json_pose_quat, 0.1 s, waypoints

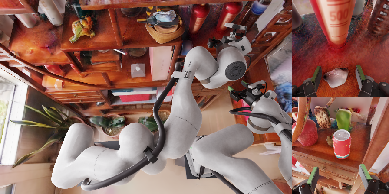R 338 -530 139, 83 30 -47, 34 -94 0, 83. L 495 -395 355, 78 -23 -58, -28 -96 0, 72. Camera -38 1 1122, 32 -1 -95, -6 -100 -1
{"right": {"position": [0.338, -0.530, 0.139], "rotation": [0.090, -0.844, -0.149, -0.507], "gripper": 0.083}, "left": {"position": [0.495, -0.395, 0.355], "rotation": [0.064, 0.881, -0.128, 0.452], "gripper": 0.072}}

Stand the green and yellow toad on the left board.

{"right": {"position": [0.339, -0.530, 0.139], "rotation": [0.091, -0.844, -0.150, -0.506], "gripper": 0.082}, "left": {"position": [0.494, -0.394, 0.356], "rotation": [0.065, 0.882, -0.126, 0.450]}}
